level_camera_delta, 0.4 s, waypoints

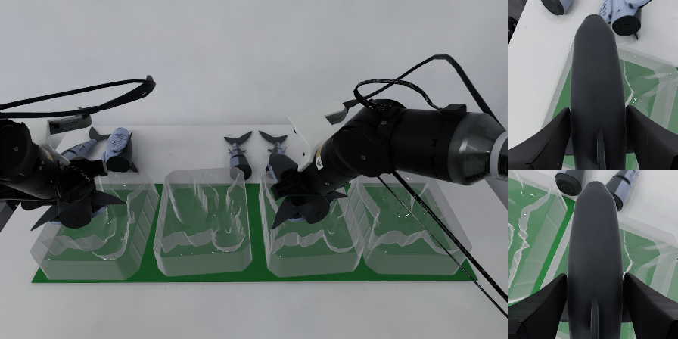R 83 388 355, -18 86 47, 91 -4 42, 49. L -296 389 345, -13 87 48, 94 -5 34, 50. Camera 507, 0 70 72, 100 0 0

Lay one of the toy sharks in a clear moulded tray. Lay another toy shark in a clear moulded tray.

R499510498501501497488 L499510498501500497488
